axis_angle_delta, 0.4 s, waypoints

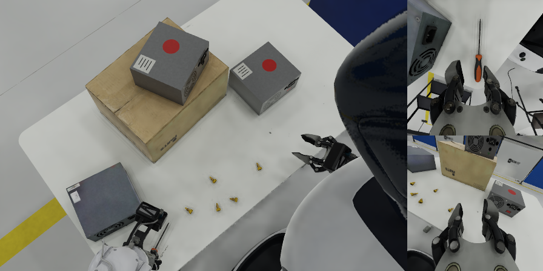R 238 -187 123, 94 33 -7, 33 -91 25, 41. L 300 279 66, 13 -21 -97, -91 -42 -3, 43. Camera 145 224 1082, 27 -23 -93, -66 -76 0

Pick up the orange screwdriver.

right position: -0.8 0.2 -0.3; rotation: -0.71 -0.01 0.71 0.7; gripper: 4.0
left position: -0.8 -0.3 -0.7; rotation: 0.40 0.73 -0.55 3.4; gripper: 4.2
